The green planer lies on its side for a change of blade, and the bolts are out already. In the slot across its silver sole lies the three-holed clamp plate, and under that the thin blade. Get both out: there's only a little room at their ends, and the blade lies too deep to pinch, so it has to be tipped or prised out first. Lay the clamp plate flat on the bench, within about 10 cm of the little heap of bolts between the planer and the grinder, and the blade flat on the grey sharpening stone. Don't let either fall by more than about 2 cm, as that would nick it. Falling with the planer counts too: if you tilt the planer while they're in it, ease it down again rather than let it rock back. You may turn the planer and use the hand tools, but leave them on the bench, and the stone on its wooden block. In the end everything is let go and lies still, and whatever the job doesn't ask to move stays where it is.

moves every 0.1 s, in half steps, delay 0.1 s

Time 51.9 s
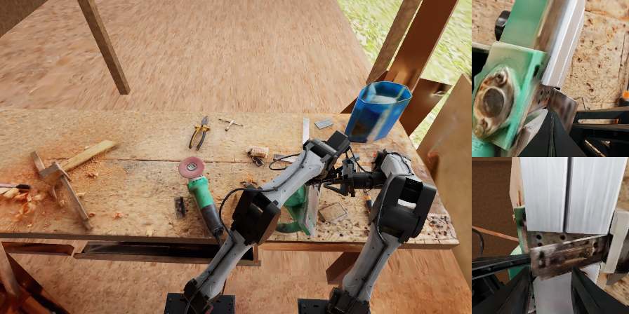C551 R573688373411539524536592483039 L569689374523592531596474508000

hold
hold
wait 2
R510502496500500500507
R519498493500500500507
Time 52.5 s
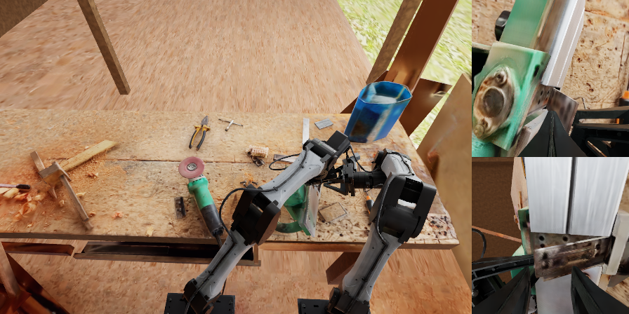C551 R573688373411539525536592484042 L569689374523592531596474508000

R525500491489504505514
R531508490482508504510
R530520491477510505505
R519526493447520514500
